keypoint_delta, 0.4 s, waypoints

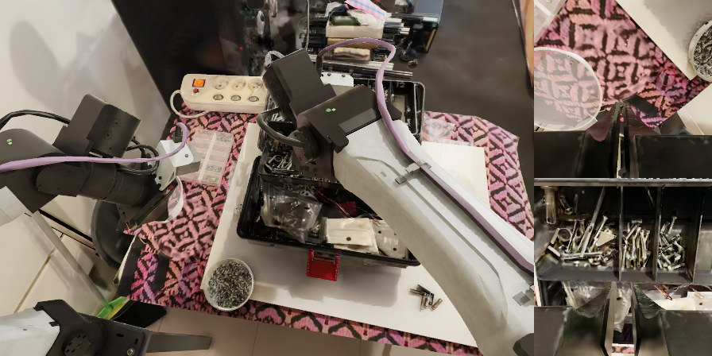R 31 488 274, 6 86 51, 98 4 -18, 15. L -246 515 210, 36 92 17, 51 -5 -86, 4. Camera 646, -10 88 46, 99 11 0

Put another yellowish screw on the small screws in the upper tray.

R432507431485507485493512478 L456520576478508500483506493
